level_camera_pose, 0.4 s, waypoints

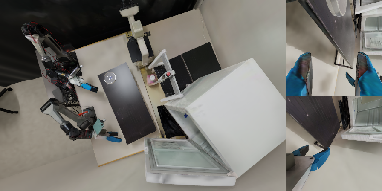R -188 934 -270, 85 50 -16, 48 -86 -14, 87. L -365 935 94, 89 35 -31, 29 -93 -22, 86. Camera 1111, 0 100 5, 100 0 0
R453734183585550484548414486087 L409734274589535469529407478086

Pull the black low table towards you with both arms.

R453734183585551485549414486088 L408733274589534469529407479088
